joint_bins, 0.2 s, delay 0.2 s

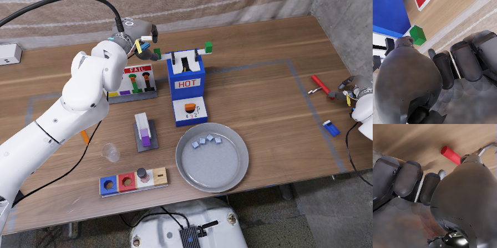R joints -55 -69 -21 -88 17 -44 -11, 554 -621 45, 49 15 -86, -28 96 1, 38, tips -13 -145 236, -11 -188 236, 4 -143 136, 26 -145 127, 36 -153 115. L joints -1 34 68 -94 33 29 -21, 713 -3 222, 25 -19 -95, 97 -3 26, 38, tips -50 147 225, -50 194 226, -16 144 127, 5 147 123, 21 152 116. Camera 171 6 763, 45 -9 -89, -20 -98 0

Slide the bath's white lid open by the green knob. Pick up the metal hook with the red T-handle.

128 128 128 128 128 128 128 102 128 128 128 128 128 128 128 128 128 128 128 128 128 128 128 128 128 128 129 128 128 128 101 128 128 128 128 128 128 128 128 128 128 128 128 128 128 128
